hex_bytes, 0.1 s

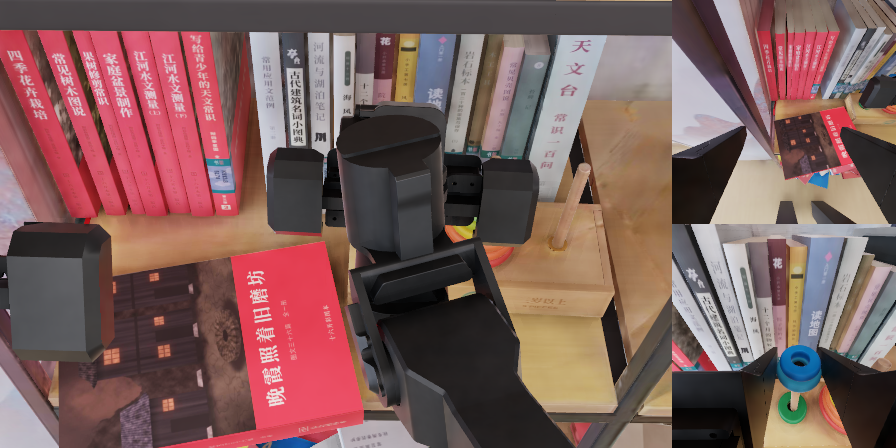R 50 496 427, 6 35 93, 100 0 -7, 34. L -199 381 256, 1 66 75, 100 2 -2, 86. Camera 650, 0 81 58, 100 0 0

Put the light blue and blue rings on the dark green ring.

7CA800814800800800AF6800800800800800800000
